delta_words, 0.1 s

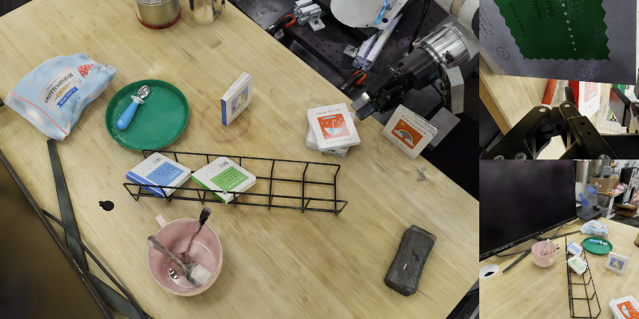R 260 698 473, -79 46 -40, -46 -88 -11, 40. Camera 757, 0 89 45, 100 0 0

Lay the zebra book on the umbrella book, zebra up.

R right 8 up 27 away 2 tipaway 0 close 1
